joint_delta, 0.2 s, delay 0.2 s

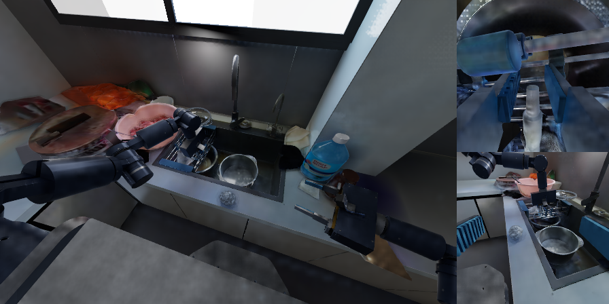R joints 145 -32 -2 126 42 0 -166, 407 -134 214, 28 93 -22, 96 -29 0, 92. L joints -133 -87 126 -48 -29 77 76, 647 361 -57, 11 -10 -99, -98 16 -12, 24. Torso joints 503. Base. Head 17 50. Camera 149 24 661, 61 20 -77, 30 -95 -1

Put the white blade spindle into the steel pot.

R500500500500500500500499 L505504498496502497503499 B500500500
